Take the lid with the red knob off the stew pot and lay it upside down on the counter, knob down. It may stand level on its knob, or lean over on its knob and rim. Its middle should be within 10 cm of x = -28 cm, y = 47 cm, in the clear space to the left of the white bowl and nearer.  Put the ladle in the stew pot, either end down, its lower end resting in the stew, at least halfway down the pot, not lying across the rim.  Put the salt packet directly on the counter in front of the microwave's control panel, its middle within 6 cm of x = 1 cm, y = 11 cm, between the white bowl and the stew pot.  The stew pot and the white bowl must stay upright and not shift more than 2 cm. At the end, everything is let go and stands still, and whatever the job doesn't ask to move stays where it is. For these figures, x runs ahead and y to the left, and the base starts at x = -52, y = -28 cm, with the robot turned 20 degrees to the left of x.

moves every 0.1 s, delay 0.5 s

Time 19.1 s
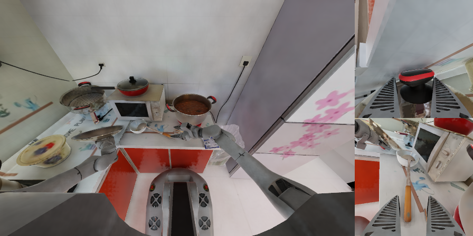C542 R489652377426551544535473590070e578599256 L354665372436545562424474440091e392571257 E500542

R494511508501500500495 L531483467
R496506505 L536478462
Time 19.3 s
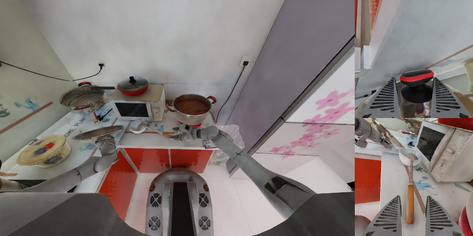C542 R486656377425552542532473591063e576599259 L355666370436545562424474440091e391571256 E500542

R499502504500501500460 L539477460
R500501503500501500460 L539477461e496496471
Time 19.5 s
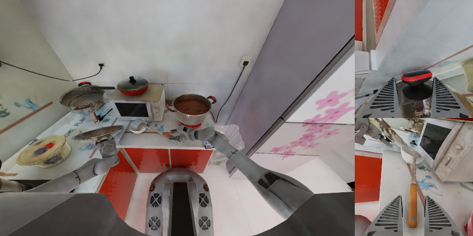C542 R483662378424552540530473591057e573598262 L358665367436545562424474440091e391571254 E500542

R501499503500501500469 L529483471e500501472
R501500502500501500480 L522496475
